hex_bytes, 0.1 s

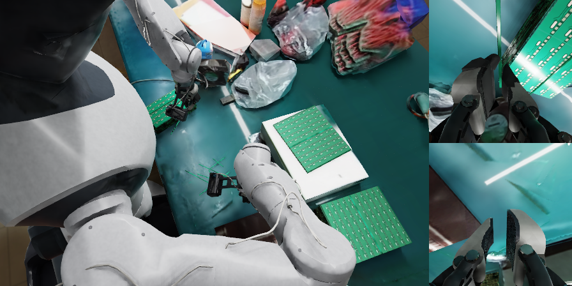R 103 898 277, -1 100 1, 13 -1 99, 12. L -96 852 599, 0 100 1, -92 0 40, 2. Camera 968, 0 89 46, 100 0 0

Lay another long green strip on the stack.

8898B48207F781476BE917BD875801803805880FFF
